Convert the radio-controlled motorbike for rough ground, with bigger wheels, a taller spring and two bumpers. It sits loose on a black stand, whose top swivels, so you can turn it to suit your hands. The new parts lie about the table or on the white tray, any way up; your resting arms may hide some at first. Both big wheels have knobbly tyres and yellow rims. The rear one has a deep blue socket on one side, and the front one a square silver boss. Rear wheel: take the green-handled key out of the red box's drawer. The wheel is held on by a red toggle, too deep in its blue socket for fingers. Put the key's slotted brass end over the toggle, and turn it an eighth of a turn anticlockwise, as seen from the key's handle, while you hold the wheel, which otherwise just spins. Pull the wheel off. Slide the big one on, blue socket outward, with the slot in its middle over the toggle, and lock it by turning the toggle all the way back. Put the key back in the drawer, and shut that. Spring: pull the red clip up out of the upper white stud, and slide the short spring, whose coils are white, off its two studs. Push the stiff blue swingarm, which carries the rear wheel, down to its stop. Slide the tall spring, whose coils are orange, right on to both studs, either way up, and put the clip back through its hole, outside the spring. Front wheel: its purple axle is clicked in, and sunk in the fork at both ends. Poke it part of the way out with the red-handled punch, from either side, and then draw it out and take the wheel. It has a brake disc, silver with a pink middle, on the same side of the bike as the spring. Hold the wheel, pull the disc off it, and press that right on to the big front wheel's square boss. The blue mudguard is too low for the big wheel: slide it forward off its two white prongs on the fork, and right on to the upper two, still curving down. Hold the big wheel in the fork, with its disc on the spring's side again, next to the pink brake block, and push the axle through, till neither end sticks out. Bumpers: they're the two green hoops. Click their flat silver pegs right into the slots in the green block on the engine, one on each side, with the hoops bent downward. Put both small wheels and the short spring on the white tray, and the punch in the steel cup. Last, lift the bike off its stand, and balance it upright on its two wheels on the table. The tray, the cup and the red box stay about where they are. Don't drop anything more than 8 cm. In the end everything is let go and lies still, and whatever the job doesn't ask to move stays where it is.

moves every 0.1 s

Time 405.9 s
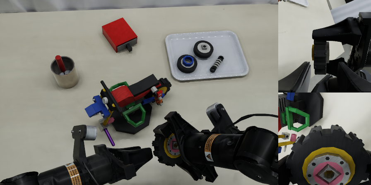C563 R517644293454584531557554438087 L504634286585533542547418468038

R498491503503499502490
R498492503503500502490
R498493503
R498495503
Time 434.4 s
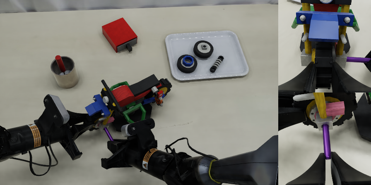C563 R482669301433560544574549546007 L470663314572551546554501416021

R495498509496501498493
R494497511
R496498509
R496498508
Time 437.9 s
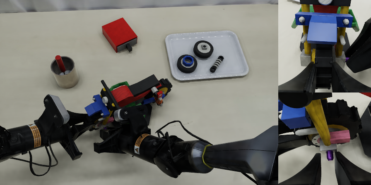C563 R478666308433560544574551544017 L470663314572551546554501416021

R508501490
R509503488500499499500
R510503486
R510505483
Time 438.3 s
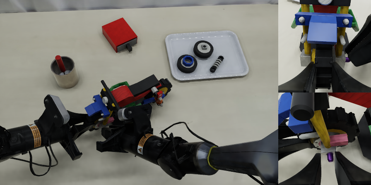C563 R480664309432558546574552543017 L470663314572551546554501416021

R509507484499498497500
R507509485499498497500
R505509486499497497500
R504509487498497496500
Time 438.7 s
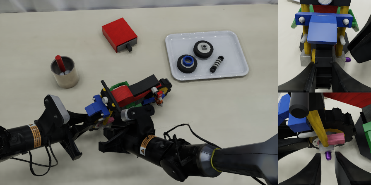C563 R481663308432557547574553542017 L470663314572551546554501416021

R504510487498497496500
R504510486498497496500
R504510486498497496500
R504510487498497496500
R504510487498497496500
R504510487498497496500
R504510486498497496500
R504510487498497496500
R504509488498497496500
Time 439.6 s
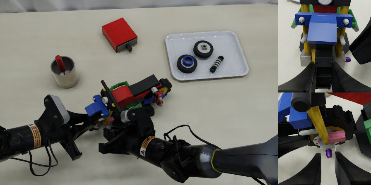C563 R481663308432557547574553543017 L470663314572551546554501416021

R504509490498497497500
R504509490498497497500
R504509490498498497500
R504509490498498497500
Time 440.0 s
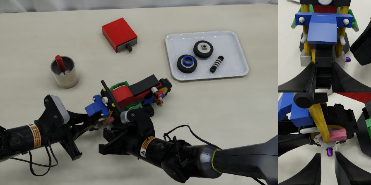C563 R481664307432557546573552543017 L470663314572551546554501416021

R504508491498498497500
R504508492498499497500
R504508492498499497500
R504508492498499497500
R504508491498498497500
R504508491499498497500
R504508492498498497500
R504508492498498497500
R504508491499498497500
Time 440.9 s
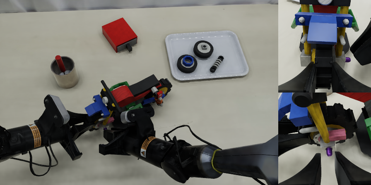C563 R481664307432557546573552543017 L470663314572551546554501416021

R503508491498498497500
R503508491498498497500
R504508492498499497500
R503508492498499497500
R504508492498499497500
R504508492499498497500
R503507491499498497500
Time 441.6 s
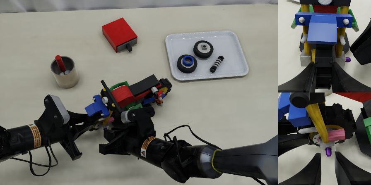C563 R481664307432557546573553543017 L470663314572551546554501416021

R503508491499498497500
R503508491499498497500
R503508491499498497500
R503507491498498497500
R503508492498498497500
R503508492498498497500
R503508492498498497500
R503508491498498497500
R503508491498498497500
R503508491498498497500
R502507494498498497492
R500507497498498497492
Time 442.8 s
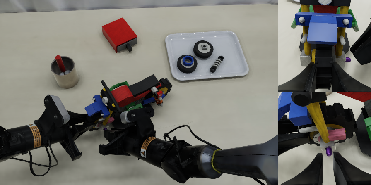C563 R481664307432558545573552544011 L470663314572551546554501416021

R500507497498499497500
R498506500
R497505503
R498505503
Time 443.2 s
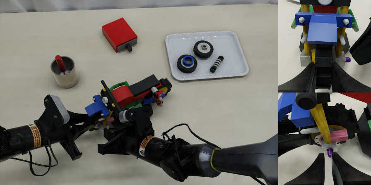C563 R480664308432558545573552544009 L470663314572551546554501416021

R499506500
R500507498
R500508498
R501508498
R501507497
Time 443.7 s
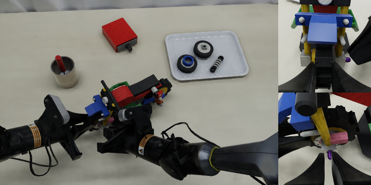C563 R480664308432558545573552544009 L470663314572551546554501416021

R501507497
R501507497
R500507498
R500507497
R500506497
R501506497
R501506497
R500506497
R501506497
R501508497499499498491
R501510497499499498491
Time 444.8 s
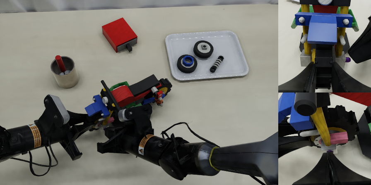C563 R480664308432558545574551544000 L470663314572551546554501416021

R499510500
R498508503
R498506503
R496504505
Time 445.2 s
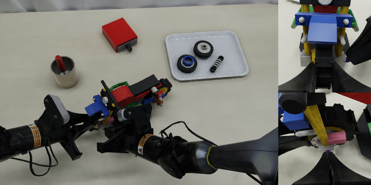C563 R480665309432559544574551544000 L470663314572551546554501416021

R496504506
R496504505
R498505503
R498505503
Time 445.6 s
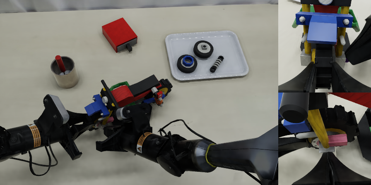C563 R479665309432559544573551545000 L469663314572551547554501416021

R498505503
R498505503
R498504503
R498505503
R499504502 L502500499
R499504502 L501500499
R499505502
R499504502 L502500498
R499504502
R499505502
R499504502 L501500498
R500506499 L501500498
R502507496 L501500499
R502507496
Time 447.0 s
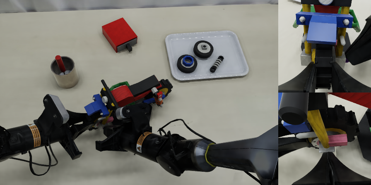C563 R479665309432559544573551545000 L469663314572551547554501416021

R501507499
R499507501
R499507502
R498507504
R496507507
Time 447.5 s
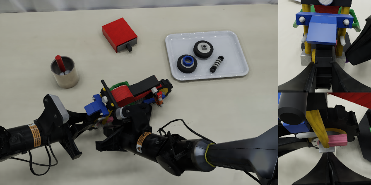C563 R479665309432559544573551545000 L469663315572552547554501416021

R496506507
R497506507 L501499498
R498506506 L502499497
R498505506 L502499497
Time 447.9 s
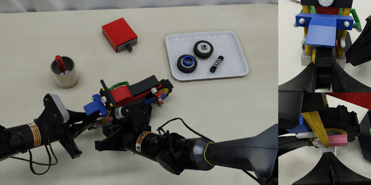C563 R479666310432559543573551546000 L469663315571552547554502416021

R498505506 L502499497
R498505506 L502499497
R498505506 L502499497
R498505506 L502499497
R498505506 L501499497
R498505506 L502499497
R498505506 L502499497
R498505506 L502499497
R498505506 L501499497
R498505506 L501499497
R499503504 L501499498
R501500501 L502499498
R502501498 L502499498
R503501494 L501499498
R504501493 L501499498
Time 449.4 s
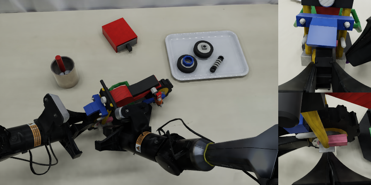C563 R479665309433559544574551544000 L469663315572552547555500416021

R505502491 L501499498
R506502489
R506503488
R506503488 L499502500
